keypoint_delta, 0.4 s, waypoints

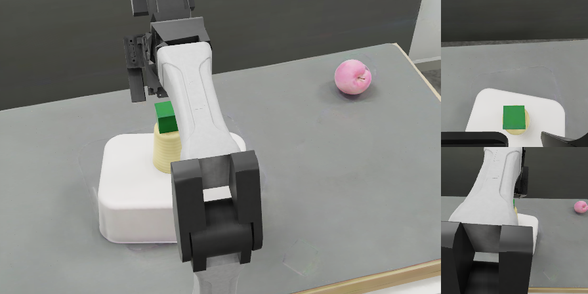R -85 711 846, -16 72 68, 98 2 21, 74. Camera 971, 0 70 72, 100 0 0

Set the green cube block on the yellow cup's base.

R503491489499494508499494507
